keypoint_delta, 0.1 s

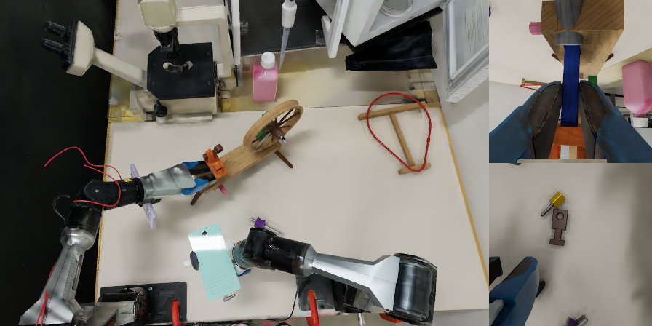R -46 926 38, -31 95 -6, -34 -6 94, 30. L -93 827 258, 69 64 35, -49 5 87, 15. Camera 984, -1 95 32, 100 1 0

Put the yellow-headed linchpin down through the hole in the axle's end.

R473491502530509514483494490 L500500500508499487493501514
